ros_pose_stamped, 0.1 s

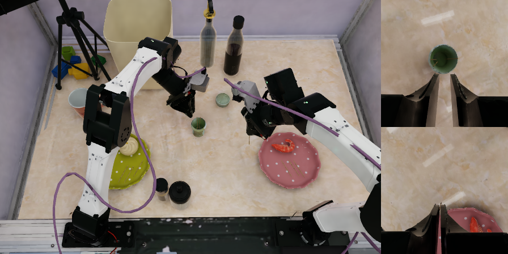R 262 -131 155, 29 54 -79, 84 -55 -6, 1. L 354 33 112, -35 -69 -63, -93 33 17, 13. Camera -159 30 953, 48 1 -88, -1 -100 -1
right_pose: {position: {x: 0.2622, y: -0.1311, z: 0.1548}, orientation: {x: -0.837, y: -0.441, z: -0.269, w: 0.179}}
right_gripper: {position: 0.0006}
left_pose: {position: {x: 0.3538, y: 0.0335, z: 0.1117}, orientation: {x: 0.551, y: -0.716, z: 0.182, w: 0.387}}
left_gripper: {position: 0.0129}

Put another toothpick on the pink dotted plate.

right_pose: {position: {x: 0.2350, y: -0.1918, z: 0.1374}, orientation: {x: -0.916, y: -0.309, z: -0.240, w: 0.092}}
right_gripper: {position: 0.0000}
left_pose: {position: {x: 0.3611, y: 0.0145, z: 0.1241}, orientation: {x: 0.495, y: -0.721, z: 0.205, w: 0.440}}
